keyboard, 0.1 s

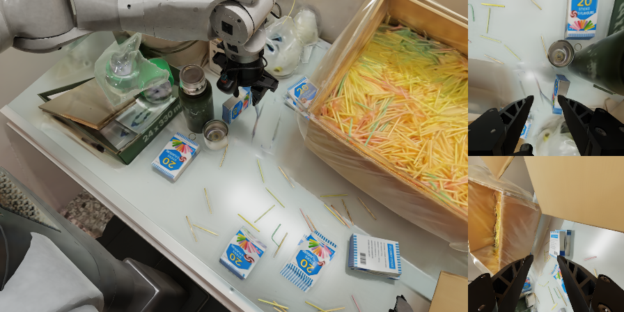R 266 624 -6, 35 51 78, -4 84 -53, 43. L 26 658 437, 2 100 -2, -84 2 54, 44. Camera 776, 0 92 40, 100 0 0

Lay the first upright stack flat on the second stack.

R> d1 L> a3 f7 w9 i1 j1 x1
